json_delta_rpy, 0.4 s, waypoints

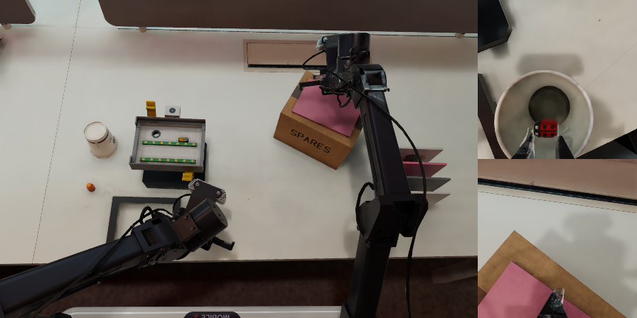R 571 -285 170, 58 -1 -81, 11 -99 9, 0. L 239 15 95, 42 -20 -89, -41 -91 1, 17. Camera 8 -11 957, 41 -6 -91, -2 -100 6

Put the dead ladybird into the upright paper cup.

{"right": {"position": {"x": 26.0, "y": 13.8, "z": -6.2}, "rotation": {"roll": 5.3, "pitch": -4.3, "yaw": -6.3}}, "left": {"position": {"x": 2.5, "y": -1.1, "z": -1.5}, "rotation": {"roll": 0.4, "pitch": -0.8, "yaw": 0.0}, "grip": 0.12}}
